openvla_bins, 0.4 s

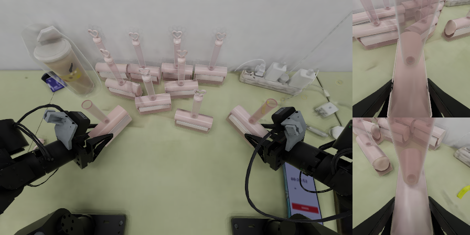R 218 41 400, -47 -38 80, 81 -55 22, 46. L -207 41 408, 53 -37 76, 79 53 -30, 46. Camera 451, -1 -43 -90

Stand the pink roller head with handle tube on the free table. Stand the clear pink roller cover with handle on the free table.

120 147 122 129 120 111 111 147 138 123 129 137 150 112
